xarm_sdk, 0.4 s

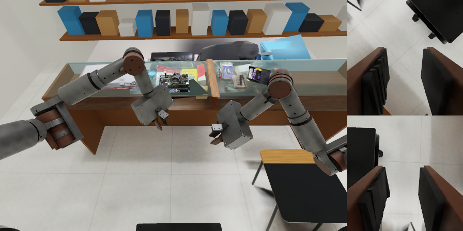R 483 -145 126, -1 46 -89, 100 3 1, 25. L 548 59 135, -23 -25 -94, -72 69 0, 25. Base. Head 0 51. Camera 155 -1 683, 62 2 -78, -1 -100 -3
right.set_servo_cartesian([483.1, -145.2, 125.9, 179.5, -27.7, 91.8])
right.set_gripper_position(291)
left.set_servo_cartesian([548.1, 58.7, 135.3, -179.9, -19.7, -133.6])
left.set_gripper_position(300)
base.move(0.0, 0.0, 0.0)
head.move(0.0, 51.5)

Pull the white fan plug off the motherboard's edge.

right.set_gripper_position(290)
left.set_servo_cartesian([548.0, 58.7, 135.4, -179.9, -19.7, -133.6])
left.set_gripper_position(298)
base.move(19.2, 1.8, 0.0)
head.move(0.0, 51.4)
